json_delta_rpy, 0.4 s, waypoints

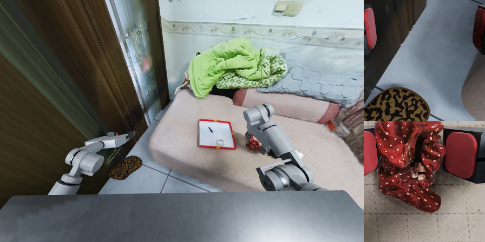R 623 -557 20, 14 -35 -92, -93 -36 -1, 34. L 713 421 64, 76 1 -66, 3 -100 3, 106. Base. Camera 132 1 805, 69 -1 -72, -2 -100 0

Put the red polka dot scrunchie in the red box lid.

{"right": {"position": {"x": 0.8, "y": 1.2, "z": 23.4}, "rotation": {"roll": -0.4, "pitch": -0.1, "yaw": 2.0}, "grip": 0.22}, "left": {"position": {"x": -0.2, "y": 0.2, "z": -0.1}, "rotation": {"roll": 0.0, "pitch": 0.1, "yaw": 0.0}}}
